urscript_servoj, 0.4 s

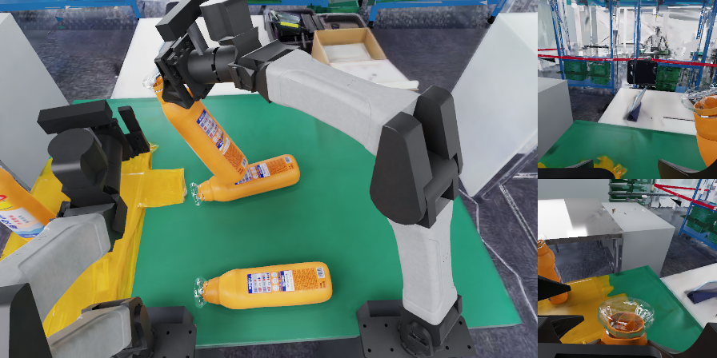R joints 41 120 110 -12 -23 -12, 415 191 332, 38 86 -34, 92 -39 4, 50. L joints 8 63 22 41 -4 -2, 362 308 282, 98 20 -1, 20 -98 4, 74. Camera -92 30 736, 58 -3 -81, -3 -100 1
servoj([0.7202, 2.0906, 1.9219, -0.2167, -0.4050, -0.2072]) # right
rq_move(84) # right
servoj([0.1361, 1.0978, 0.3764, 0.7088, -0.0643, -0.0365]) # left
rq_move(1) # left

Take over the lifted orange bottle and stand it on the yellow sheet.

servoj([0.6265, 1.9442, 1.6464, 0.1468, -0.5102, -0.0550]) # right
rq_move(224) # right
servoj([-0.0186, 1.0566, 0.2391, 0.7942, 0.0379, -0.0032]) # left
rq_move(0) # left
